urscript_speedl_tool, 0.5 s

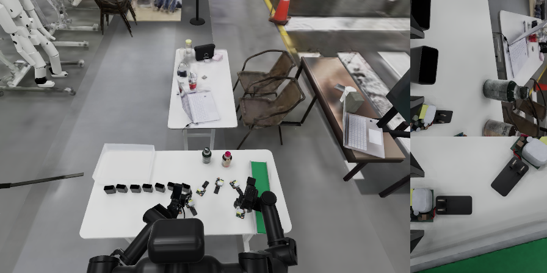R 252 1263 466, -1 100 1, 94 1 -34, 63. L -92 1230 562, 21 51 83, 97 -1 -24, 71. Camera 1307, 2 78 62, 100 -3 0

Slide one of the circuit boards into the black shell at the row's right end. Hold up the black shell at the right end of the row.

speedl(in_tool([0.001, 0.002, 0.001, -0.01, 0.00, 0.00]), a=5) # right
rq_move(104) # right
speedl(in_tool([-0.018, 0.001, 0.015, -0.01, -0.01, 0.00]), a=5) # left
rq_move(88) # left
